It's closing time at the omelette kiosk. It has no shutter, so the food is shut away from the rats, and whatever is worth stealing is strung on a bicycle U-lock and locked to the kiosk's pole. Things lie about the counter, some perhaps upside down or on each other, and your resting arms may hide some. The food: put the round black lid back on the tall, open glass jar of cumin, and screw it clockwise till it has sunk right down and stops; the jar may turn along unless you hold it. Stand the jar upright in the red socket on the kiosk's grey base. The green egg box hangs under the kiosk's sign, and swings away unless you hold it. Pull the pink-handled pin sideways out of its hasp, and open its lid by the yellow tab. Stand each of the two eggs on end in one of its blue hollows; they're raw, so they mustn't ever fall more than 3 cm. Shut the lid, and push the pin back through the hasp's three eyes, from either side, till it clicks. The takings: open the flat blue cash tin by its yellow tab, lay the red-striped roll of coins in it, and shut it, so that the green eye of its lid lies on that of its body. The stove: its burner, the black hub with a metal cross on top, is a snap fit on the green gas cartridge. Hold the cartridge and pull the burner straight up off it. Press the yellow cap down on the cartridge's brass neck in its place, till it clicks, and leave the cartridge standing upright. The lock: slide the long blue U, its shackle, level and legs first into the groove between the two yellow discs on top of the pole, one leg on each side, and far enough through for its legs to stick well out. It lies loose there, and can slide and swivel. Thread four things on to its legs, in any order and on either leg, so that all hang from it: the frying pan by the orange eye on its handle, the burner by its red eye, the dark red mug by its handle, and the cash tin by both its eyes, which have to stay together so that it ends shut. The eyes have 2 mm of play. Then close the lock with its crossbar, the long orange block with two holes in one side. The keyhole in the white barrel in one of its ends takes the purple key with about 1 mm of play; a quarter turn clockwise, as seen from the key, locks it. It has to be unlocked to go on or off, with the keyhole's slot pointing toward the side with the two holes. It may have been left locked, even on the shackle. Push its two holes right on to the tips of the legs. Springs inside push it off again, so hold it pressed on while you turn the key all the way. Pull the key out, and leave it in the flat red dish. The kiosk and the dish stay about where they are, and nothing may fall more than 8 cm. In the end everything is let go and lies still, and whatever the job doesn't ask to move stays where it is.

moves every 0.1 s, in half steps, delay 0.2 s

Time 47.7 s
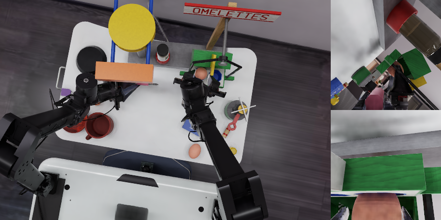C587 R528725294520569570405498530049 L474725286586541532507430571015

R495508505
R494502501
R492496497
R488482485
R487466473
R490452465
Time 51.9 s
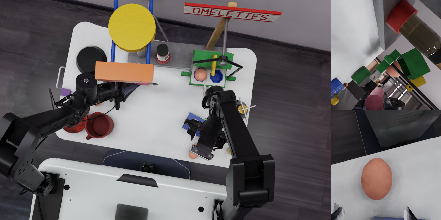C587 R527733232476582448410501544057 L474725286586541532507430571015

R499508494
R497514490
R492530483
R487542479
R485548478
R485550478
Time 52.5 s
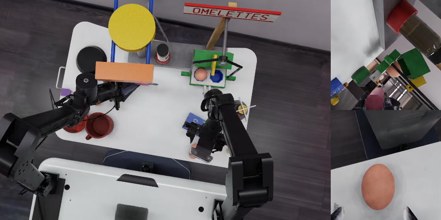C587 R526738228476581447410501543057 L474725286586541532507430571015

R488538485
R491526491
R496514498
R498508500
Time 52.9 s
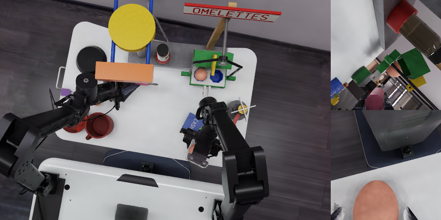C587 R524745224476582447410501543057 L474725286586541532507430571015

R498504502502502500478
R498502502502502500478
R498502500502502500488
R500502502502502500494
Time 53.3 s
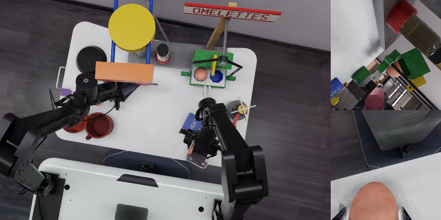C587 R523745224476582448410501543042 L474725286586541532507430571015

R500502502502500500494
R500502502502500500494
R500492504502500500504
R500482504
R506460515512496497500
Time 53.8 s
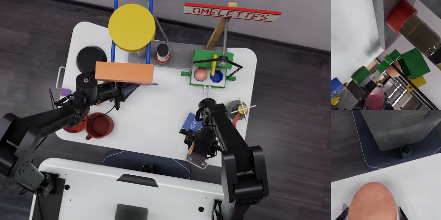C587 R523745224475582448410501544042 L474725286586541532507430571015

R513442523521492493500
R526438553545484487500
R535444576564478480500
R541448596578476475500
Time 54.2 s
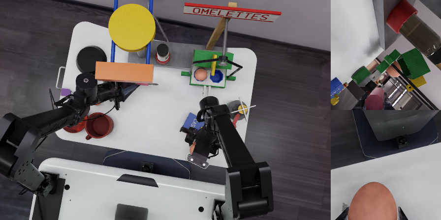C587 R525736230480590462408496540042 L474725286586541532507430571015

R542452604583478472500
R541454612585486470500
R540456620587490470500
R535460629591498469500
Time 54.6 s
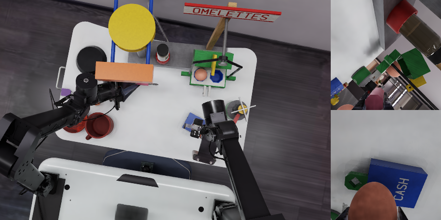C587 R532727248498599511403495526042 L474725286586541532507430571015

R532460635595502469500
R528460634589508473500
R528454632584512476500
R521460612559510485500
